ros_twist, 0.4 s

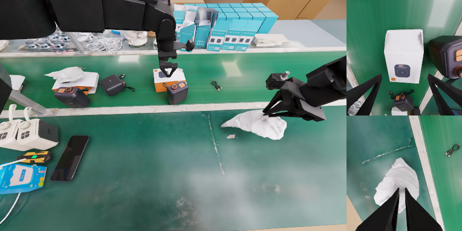R 391 -263 143, 9 26 -96, 96 -27 2, 12. L 653 47 109, 9 1 -100, -99 -13 -9, 99. Base. Camera 220 25 425, 50 -1 -87, -1 -100 0

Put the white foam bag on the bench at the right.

right_twist: {linear: {x: -0.045, y: -0.082, z: -0.086}, angular: {x: 0.00, y: 0.02, z: -0.01}}
right_gripper: {position: 0.000}
left_twist: {linear: {x: 0.001, y: 0.002, z: -0.009}, angular: {x: 0.00, y: 0.00, z: 0.01}}
left_gripper: {position: 0.099}
cmd_vel: {linear: {x: 0.000, y: 0.000}, angular: {z: -0.002}}
